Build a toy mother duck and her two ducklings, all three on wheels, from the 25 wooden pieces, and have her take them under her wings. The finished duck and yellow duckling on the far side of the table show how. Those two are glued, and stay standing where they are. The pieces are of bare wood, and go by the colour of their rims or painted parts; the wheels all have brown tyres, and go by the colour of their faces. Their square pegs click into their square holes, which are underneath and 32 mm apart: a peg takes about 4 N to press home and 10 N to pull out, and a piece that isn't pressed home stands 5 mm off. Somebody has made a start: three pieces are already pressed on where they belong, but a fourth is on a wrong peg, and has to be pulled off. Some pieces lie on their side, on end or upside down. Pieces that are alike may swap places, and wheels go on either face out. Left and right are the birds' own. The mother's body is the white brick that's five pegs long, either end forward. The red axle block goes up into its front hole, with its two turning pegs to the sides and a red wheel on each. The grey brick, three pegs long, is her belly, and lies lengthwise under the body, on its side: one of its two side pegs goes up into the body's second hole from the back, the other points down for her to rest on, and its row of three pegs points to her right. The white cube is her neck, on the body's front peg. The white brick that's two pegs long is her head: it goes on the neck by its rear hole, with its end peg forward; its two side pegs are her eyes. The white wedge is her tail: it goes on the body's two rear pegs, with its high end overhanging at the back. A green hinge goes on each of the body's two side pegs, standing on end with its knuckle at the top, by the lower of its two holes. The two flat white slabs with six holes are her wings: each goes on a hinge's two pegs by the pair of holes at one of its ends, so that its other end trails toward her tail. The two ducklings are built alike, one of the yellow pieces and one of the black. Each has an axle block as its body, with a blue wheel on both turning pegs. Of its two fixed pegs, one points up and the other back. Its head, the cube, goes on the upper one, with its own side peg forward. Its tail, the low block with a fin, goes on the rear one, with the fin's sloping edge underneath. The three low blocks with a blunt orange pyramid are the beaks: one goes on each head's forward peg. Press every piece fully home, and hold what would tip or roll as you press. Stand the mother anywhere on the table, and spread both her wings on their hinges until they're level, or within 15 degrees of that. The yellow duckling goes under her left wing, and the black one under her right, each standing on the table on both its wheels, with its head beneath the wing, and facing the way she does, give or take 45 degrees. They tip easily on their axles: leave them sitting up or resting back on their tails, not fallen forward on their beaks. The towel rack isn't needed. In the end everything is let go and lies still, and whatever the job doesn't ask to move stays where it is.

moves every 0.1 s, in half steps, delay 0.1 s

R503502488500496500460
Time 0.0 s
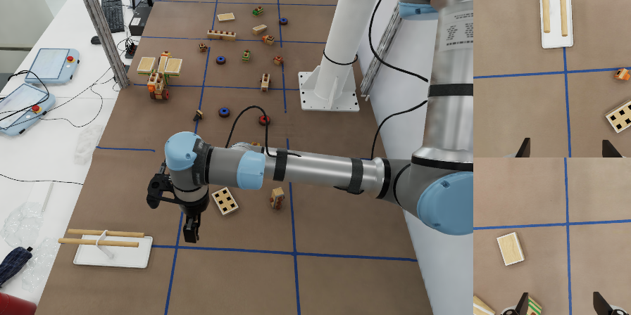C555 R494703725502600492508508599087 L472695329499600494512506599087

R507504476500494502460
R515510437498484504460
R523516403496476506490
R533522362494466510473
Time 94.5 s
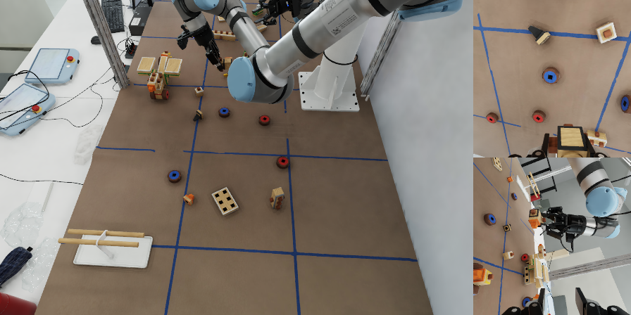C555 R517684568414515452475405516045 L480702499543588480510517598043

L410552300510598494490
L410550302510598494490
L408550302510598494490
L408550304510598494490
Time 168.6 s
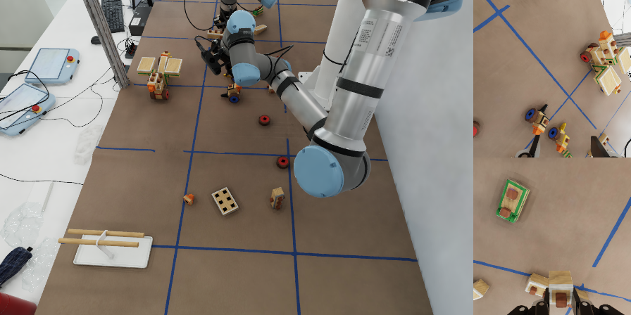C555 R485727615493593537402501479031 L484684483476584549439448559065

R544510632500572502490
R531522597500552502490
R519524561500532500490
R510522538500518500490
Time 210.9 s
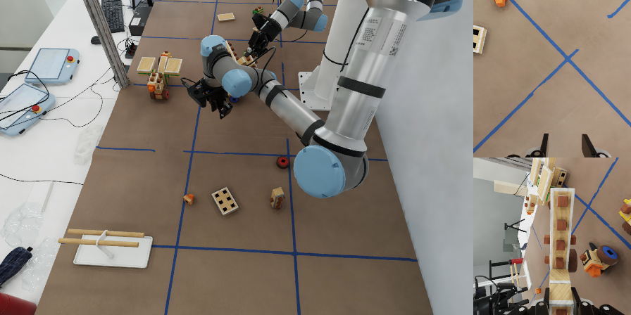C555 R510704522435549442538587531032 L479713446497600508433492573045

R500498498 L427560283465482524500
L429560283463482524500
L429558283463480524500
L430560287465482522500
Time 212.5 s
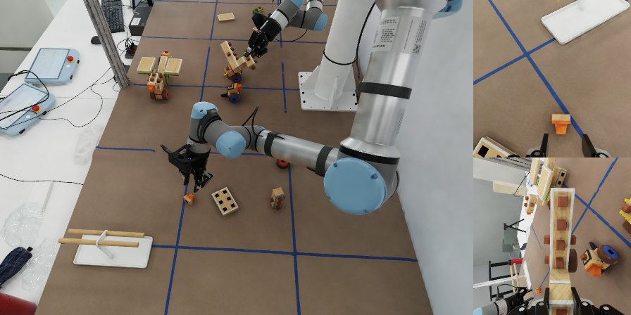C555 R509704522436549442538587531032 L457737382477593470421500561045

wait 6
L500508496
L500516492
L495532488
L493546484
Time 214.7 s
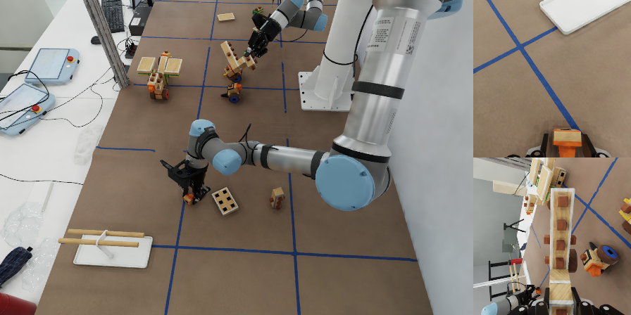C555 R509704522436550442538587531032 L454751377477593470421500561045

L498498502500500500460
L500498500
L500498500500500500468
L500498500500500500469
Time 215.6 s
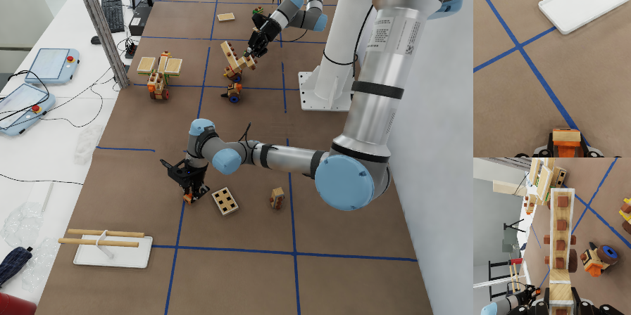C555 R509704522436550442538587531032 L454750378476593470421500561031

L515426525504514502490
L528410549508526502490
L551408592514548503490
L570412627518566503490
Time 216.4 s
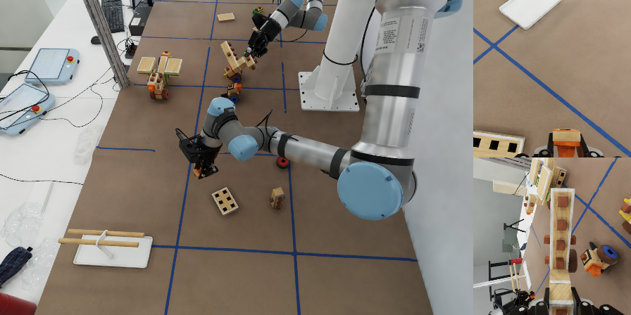C555 R509704522436550442538587531032 L465733397467594490448491585031

L610452695530600507490
L612452697530600507490
L614452697530602507490
L614452697530602507490
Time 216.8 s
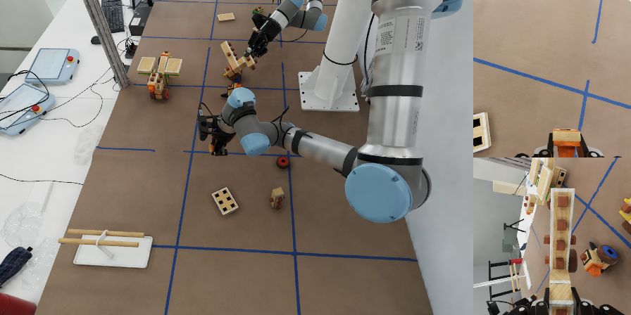C555 R509704522436550442538587531032 L477727421466593516486479597031

L614452697528602507490
L616454697528600507490
L616452697530600507490
L616452697530600507490
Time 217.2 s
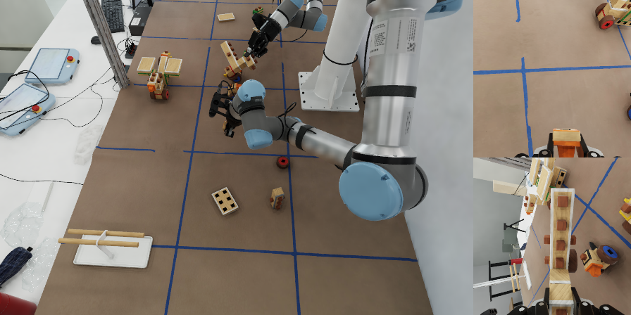C555 R509704522436550442538587531032 L491722444476589539527467591031

L616452697530602507490
L616454695530602507490
L609456687528598507490
L603456679526592505490
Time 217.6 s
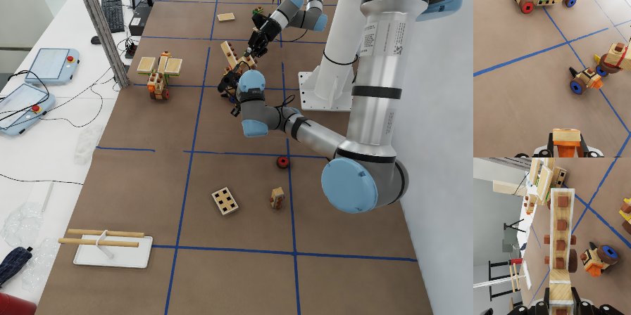C555 R509704522436550442538587531032 L504716468494582556562459567031

L588460662524580505490
L575464647520570505490
L554470628516554503490
L539476610512542503490
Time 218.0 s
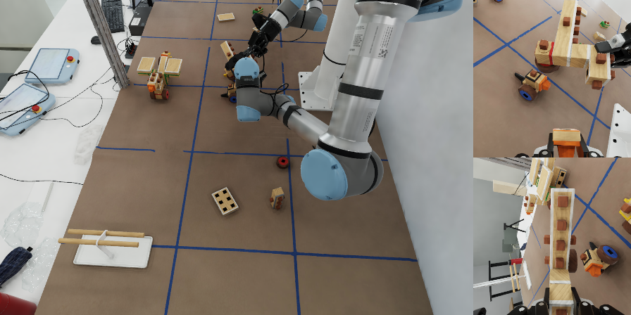C555 R509704522436550442538587531032 L515711489513576563581455537031

L522482587508528502490
L509488568506518500490
L502492548502510500490
L498496532
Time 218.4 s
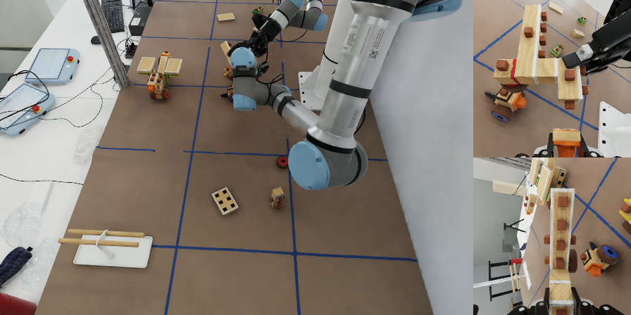C555 R509704522436550442538587531032 L518708500522574564586455523031

L497498520
L499500512
L500502506
hold
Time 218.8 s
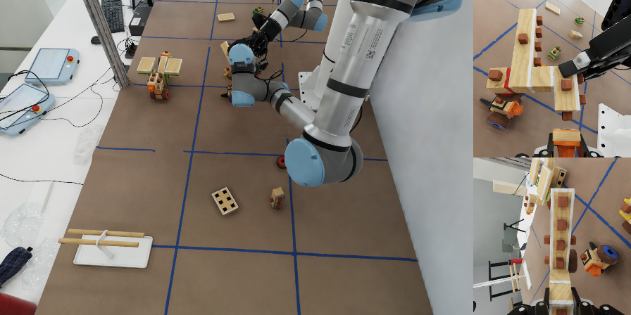C555 R509704522436550442538587531032 L518708503522574564586455522031

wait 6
L500498502502498498490
L500496504
L500496504502496496490
L500496506
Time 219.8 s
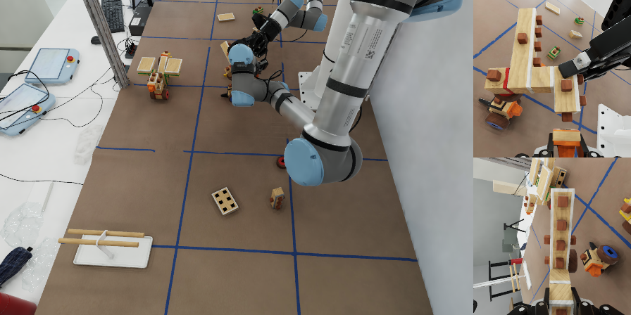C555 R509704522436550442538587531032 L518708503523573564586454522031

L500496508502496496490
L500496508502496496490
L500496508
L500496508
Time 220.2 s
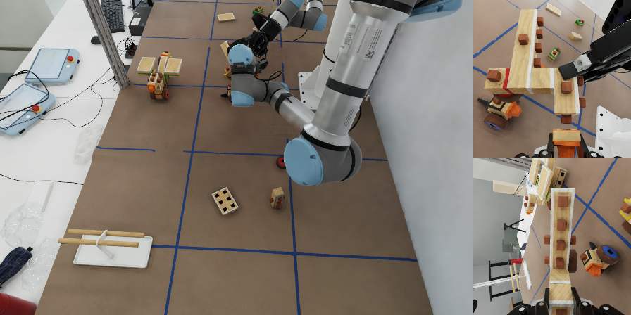C555 R509704522436550442538587531032 L518708504523573565585452523031

L498496508
L498496508
L498498508
L498498508
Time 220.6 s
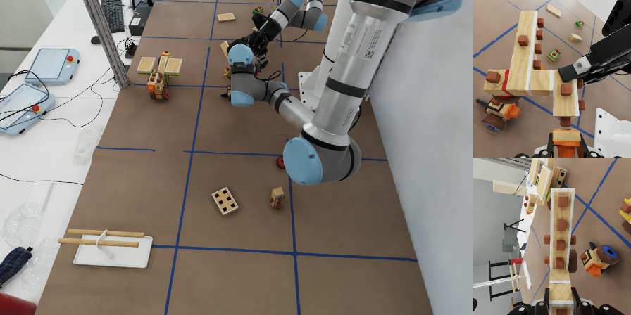C555 R509704522436549442538587531032 L518707505523572565584452524031

L498498508
L496498508
L496498508
L496500506
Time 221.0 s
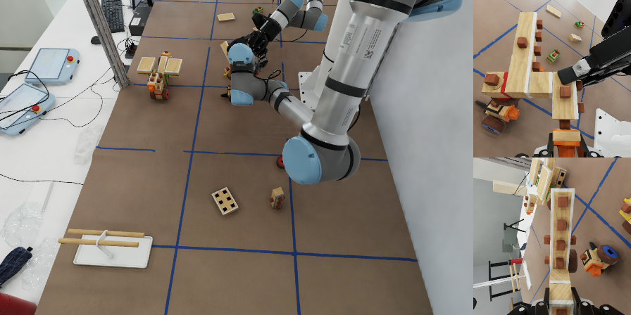C555 R509704522436549442538587531032 L518707506523572565584451524031

L496498508
L496498508
L496498508
L496498508
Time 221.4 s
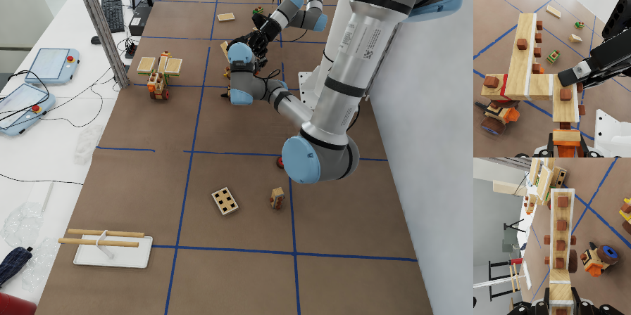C555 R509704522436549442538587531032 L518707506523572565584451524031

L496498508
L496498508
L496498508
L496498508
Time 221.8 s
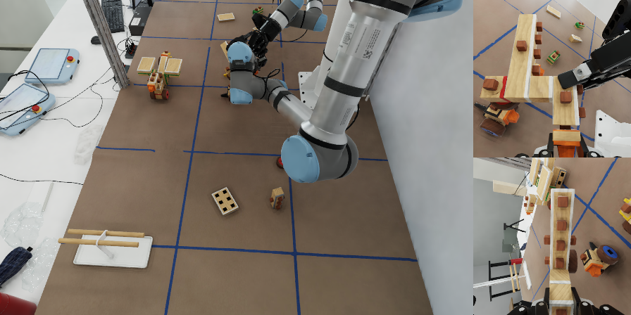C555 R509704522436550442538587531032 L517707507523572565584451524031

L496498506
L496498506
L496498506
L496498504
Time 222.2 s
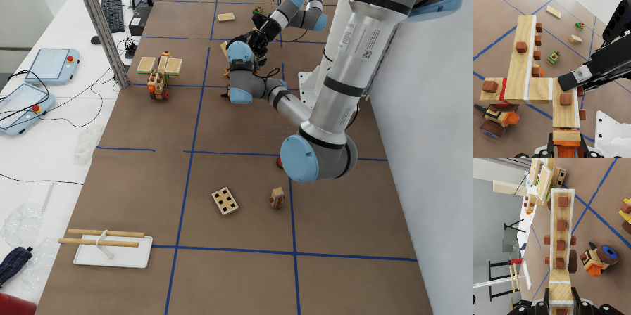C555 R509704522436550442538587531032 L517707508523572565584451524031

L496498504
L500500500
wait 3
L500500500502498500490
L500500500504496502490
L498500502
L498500504
L498498504
L498498504
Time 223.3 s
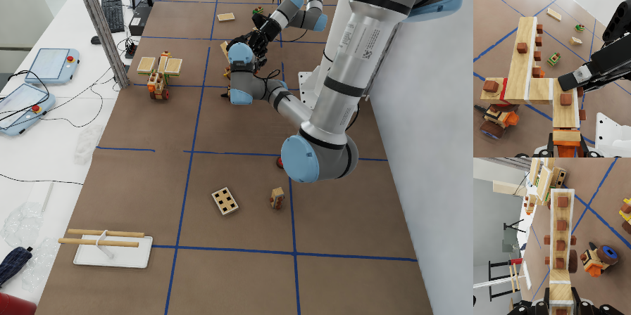C555 R509704522436550442538587531032 L517707508522571567584451524031

L496498506
L496498506
L496498506
L498498506
L498498504
L498498504
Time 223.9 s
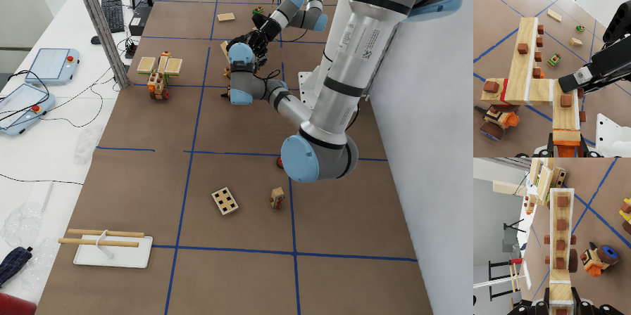C555 R509704522436549442538587531032 L517707508522571567584452524031

L498500504
L498498504
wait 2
L498498502500502498490
L498498502500504498490
L498498504
L500500500500500500490
hold
L500500498
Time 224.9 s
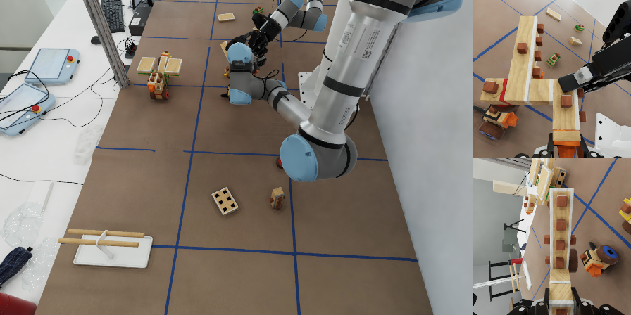C555 R509704522436549442538587531032 L517707508523571567584451524031

hold
hold
hold
hold
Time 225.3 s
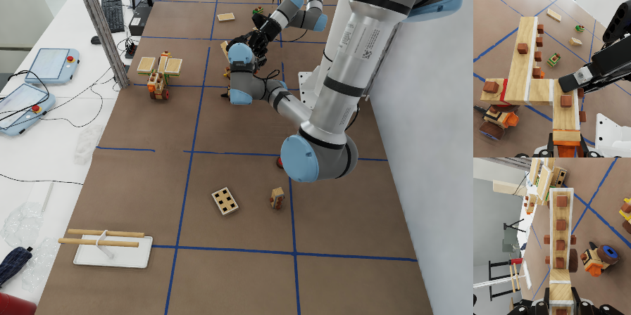C555 R510704522436549442538587531032 L517707508522571567584451524031

hold
L500500500500500500514
L500500500500500500514
L498498498500500498514
L498498498500500498514
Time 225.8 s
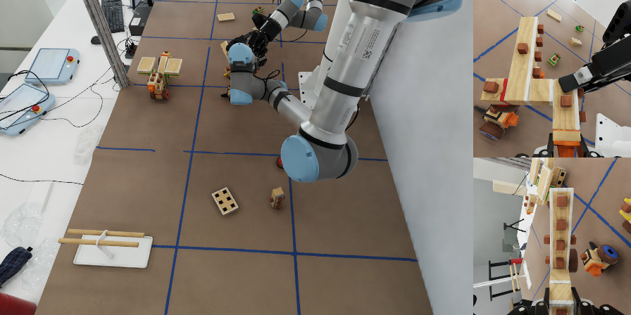C555 R510704522436549442538587531032 L517707508522571567584451524033

L498494496500502500509
L496492492
L491476478
L486462467
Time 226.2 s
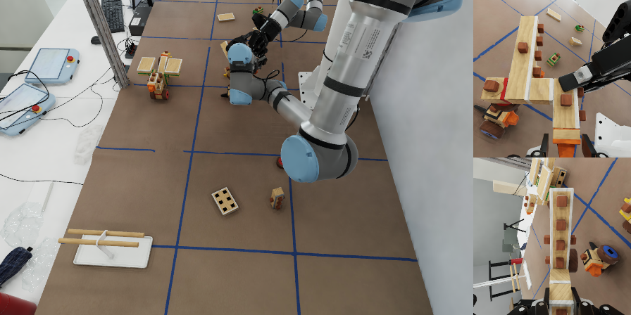C555 R509704522436549442538587531032 L517706507523571567584451524045

L474430453506504504500
L461402446514510507500
R502502502502494506490 L451382470533526518500
R504504504502488510490 L442368497552540532500
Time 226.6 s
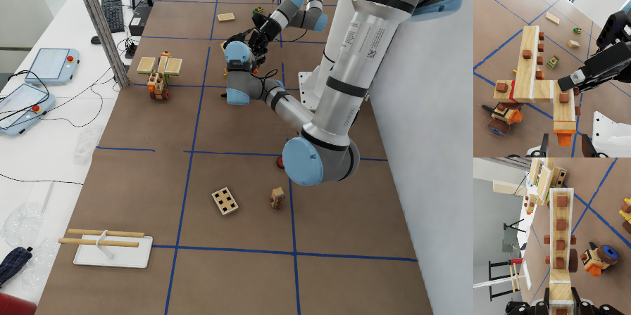C555 R509704522436549442538587531032 L514700503523570568585452521045

R510508508507468524490 L457404522547538530500
R515514513510452534490 L474442537537532524500
R519520519514432549490 L488474535523520517500
R525524525517418559490 L497494530512512509500
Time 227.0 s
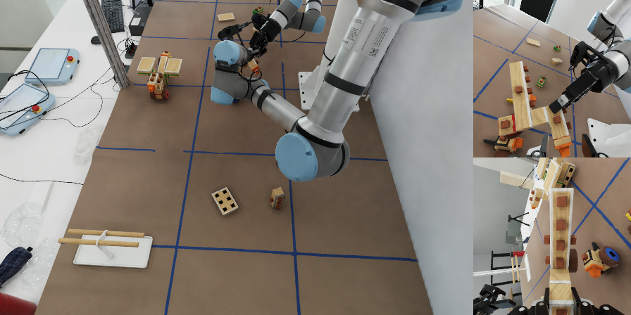C555 R511705522439546436528589537032 L509688504526559576591459500045

R529528529519408567490 L499500520506506506500
R532530531519402571490 L501502514
R534530532520398573490 L500502510
R536530534520396575490 L500500506
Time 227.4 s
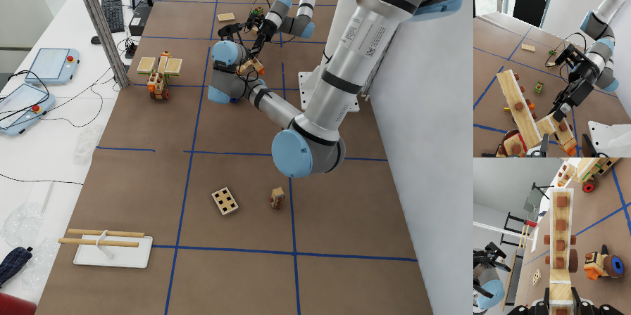C555 R514708525455538419489587547032 L509687507527557578592462496045

R536532536520396575490 L500500504
R536530536520396577490
R536530536520396575490
R534532536520398575490
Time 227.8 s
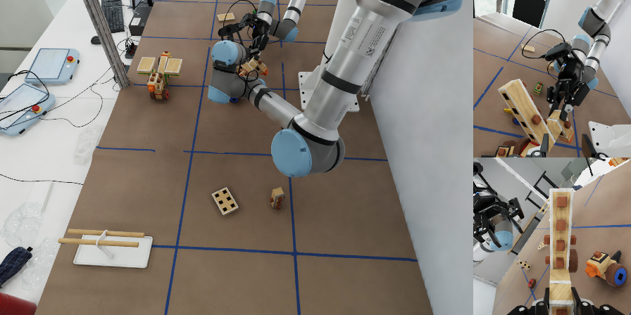C555 R518712529482536408444573540032 L509687507527557578593462495045

R530528533517408565490
R526526531515418559490
R519518523512436545490
R515514517510452534490
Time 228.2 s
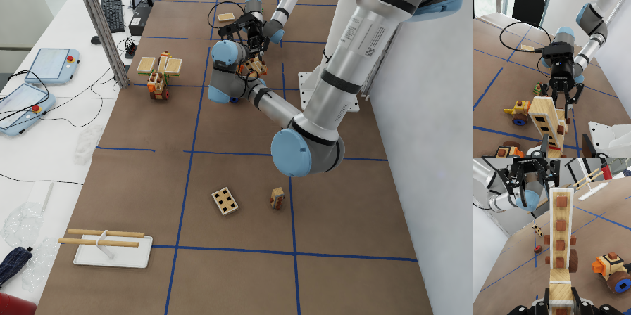C555 R522716533507541409415550516032 L509687507527557578593463495045

R509508512505470522490
R504504506503482512490
R502502504502490506490
hold
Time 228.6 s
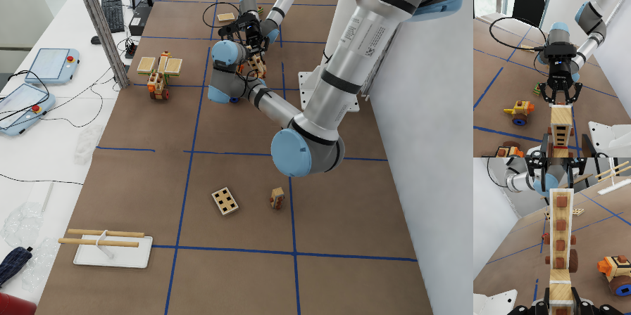C555 R523717534516545412408540504032 L509687507527557578593463495045

hold
hold
hold
hold
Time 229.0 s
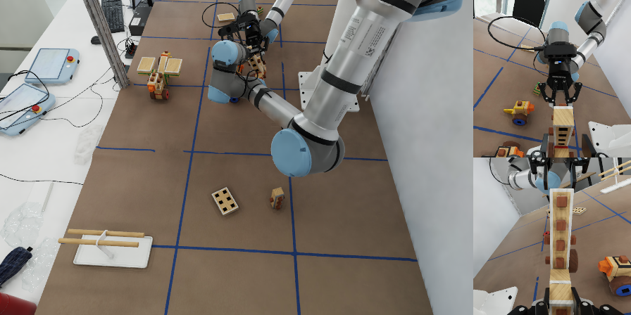C555 R524718535517546413408539502032 L509687507527557578593462495045

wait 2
L504506506502498498500
L507514512
L511526525506498498500
L516536537
L518540547
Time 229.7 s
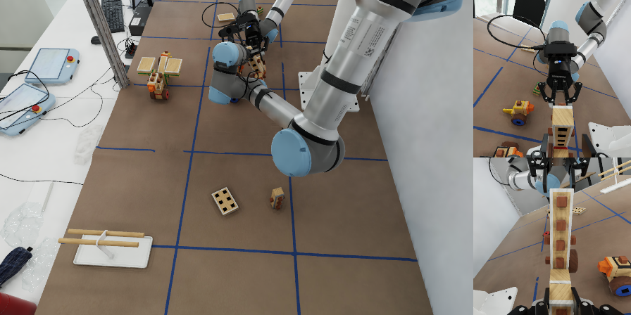C555 R523717534517546413408539503032 L510689508527556578592462495045

L519540553
L519538551
L516532547
L514526539
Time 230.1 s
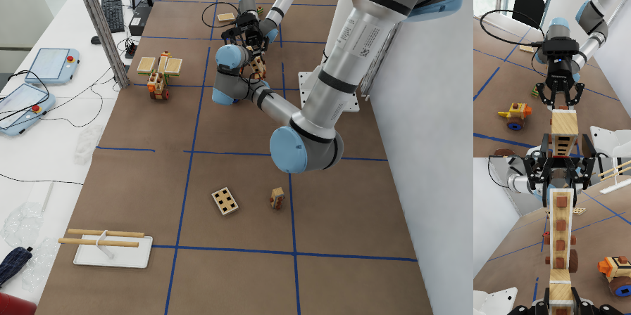C555 R523717534517546413408539503032 L512693514527555579592461495045

L510522532
L507516524
L505512516
L502508510
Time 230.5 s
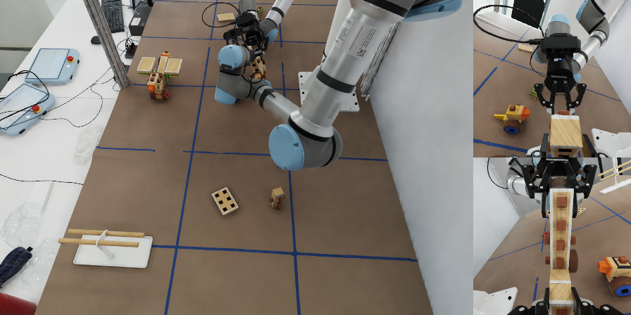C555 R523717535517546413408539503032 L513696518527555579592461495045

L502504506
L500502504500500500460
L500502504500500500460
L500500502500500500460
